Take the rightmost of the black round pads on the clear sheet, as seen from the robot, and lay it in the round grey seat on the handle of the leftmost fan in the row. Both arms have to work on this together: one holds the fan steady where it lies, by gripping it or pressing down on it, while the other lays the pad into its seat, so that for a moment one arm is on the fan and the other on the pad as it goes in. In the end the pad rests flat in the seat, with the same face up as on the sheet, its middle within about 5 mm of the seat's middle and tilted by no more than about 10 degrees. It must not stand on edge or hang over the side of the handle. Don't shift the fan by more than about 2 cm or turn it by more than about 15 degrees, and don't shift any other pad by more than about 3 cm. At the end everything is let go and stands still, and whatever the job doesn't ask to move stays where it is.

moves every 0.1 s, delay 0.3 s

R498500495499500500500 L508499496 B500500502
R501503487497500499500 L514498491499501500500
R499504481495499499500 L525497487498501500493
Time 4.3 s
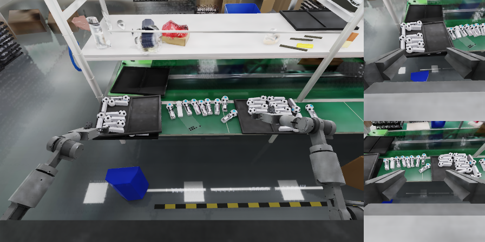C552 R610687406497569572600504501074e616638267 L385700394502570571600500497076e379640255 E500552

R499504477494499499500 L531497483498501500492
R497503472493500499494 L541495479498502499488e508500486
R495503468493499499494 L545494476498502499494e506499486
R493504464492498499491 L547495474498503500492
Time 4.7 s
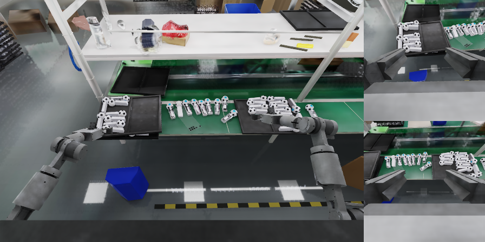C552 R608686401496571570600503502074e615638266 L393698391503571570600500495071e383640253 E500552

R493504460490499498495 L548495474498503499494
R492504459490499498493 L549494475497502499490e511499491
R492503460491498498500 L549493475497502499495e506499495
R492504459491498499493 L547493475498503500491
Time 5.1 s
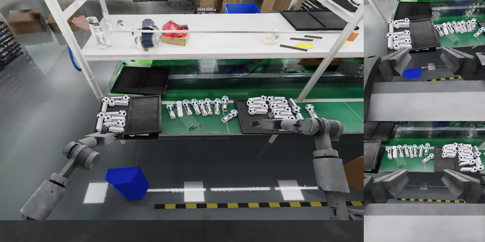C552 R604686388495578562600502505066e614639262 L414695381508572569600497492059e388640248 E500552

R493503459490499499500 L548494475498502500494
R492503459490499498493 L549493476498502499490e513498498
R492503460491499498500 L549493475498502499495e506499502
R492503459491498499493 L547494476498503500491
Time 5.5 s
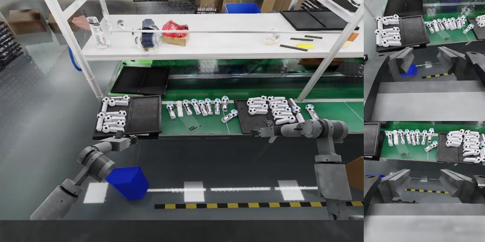C552 R598686371495586551600502508057e612639258 L435692371511575566599495488047e395639244 E500552

R492503459490498499500 L549493476498503500494
R492503459490499498494 L549493476498502499490e516498504
R491502459491499498500 L549493476498502499495e509499512
R491502459491498498493 L547493477498503500491
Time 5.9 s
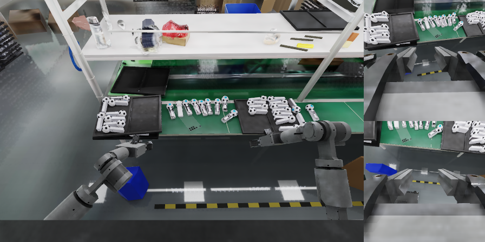C552 R593687355495592539599501511049e610640255 L457689361515576563599493485036e402638244 E500552

R492503459490498498495 L549492477498503500494
R492503459490499498493 L549492477498502499490e509499527
R491502459490499499500e501500496 L548492477499502499495e509498532
R491502460491499499493e504500496 L547492478499503500491
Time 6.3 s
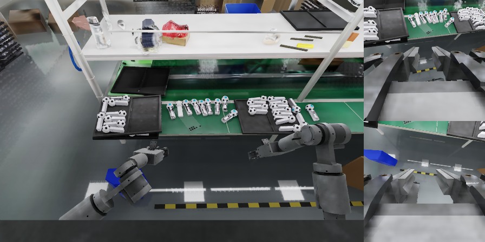C552 R587687338496596527599501515042e607640252 L478686350519578559598490482024e409637247 E500552

R493502462491498498500 L549492478498503500494
R494502465492498498494 L549491479498503499493e519489543
R494501469493499499500 L546491481499503500500e520486548
R496502474493500499500 L537493484
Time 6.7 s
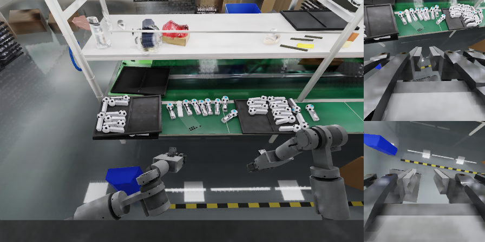C552 R582688322496599514598501517034e606640250 L500683339522580556597488479012e415636259 E500552

R497502478494500499500e505500500 L532493487500502500500
R499501483496500499500e509501501 L524495490500502499495
R501501488497499498500 L516496494500501500495e510487525
R502502493 L507498497e506491517
